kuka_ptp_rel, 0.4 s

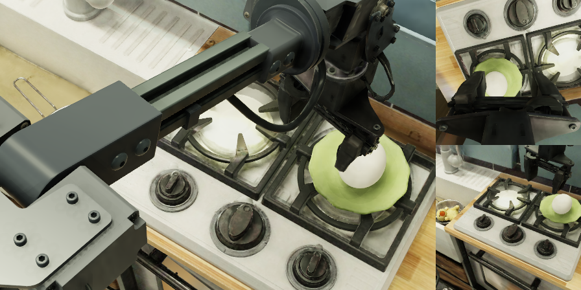R joints -11 5 12 2 71 3, 308 -57 125, 1 0 -100, 27 96 1, 56. Camera -6 -142 598, 46 27 -84, 51 -86 0

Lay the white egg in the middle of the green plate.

PTP_REL {A1 0.12, A2 0.11, A3 -0.08, A4 0.00, A5 -0.03, A6 0.10}
GRIP(55.6)
